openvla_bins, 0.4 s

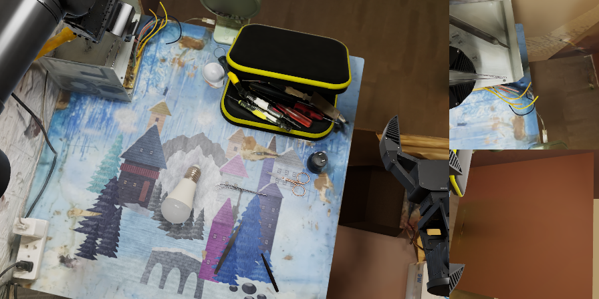R 305 -59 785, 0 -89 46, 100 -1 -2, 94. L -192 -218 953, 0 -1 100, 92 38 1, 8. Camera 1000, 0 -25 -97

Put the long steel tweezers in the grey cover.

128 128 128 128 128 128 255 117 131 147 125 126 123 0
